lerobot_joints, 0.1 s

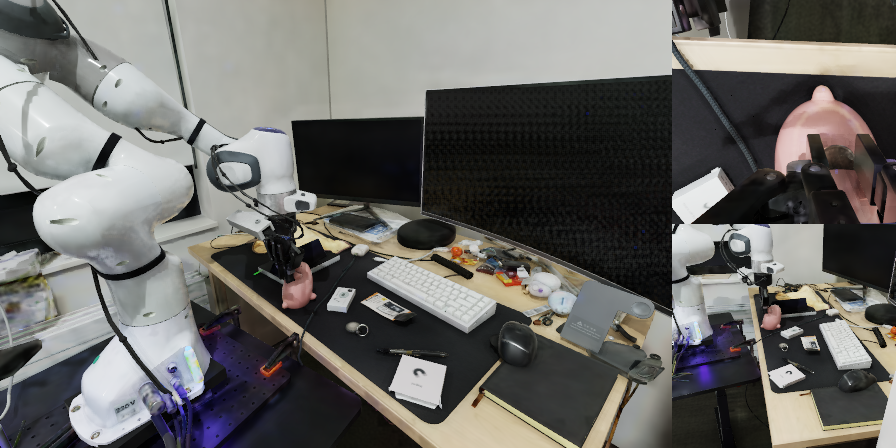R joints -62 -47 78 -169 69 131 -39, 294 -16 89, 0 0 -100, 18 98 0, 22. Camera -214 -557 488, 75 56 -35, 59 -81 -4
{"j1.pos": -61.8, "j2.pos": -47.3, "j3.pos": 78.4, "j4.pos": -169.2, "j5.pos": 69.3, "j6.pos": 131.2, "j7.pos": -38.8, "grip.pos": 25}

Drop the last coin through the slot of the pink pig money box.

{"j1.pos": -61.8, "j2.pos": -47.3, "j3.pos": 78.4, "j4.pos": -169.2, "j5.pos": 69.3, "j6.pos": 131.2, "j7.pos": -38.8, "grip.pos": 17}
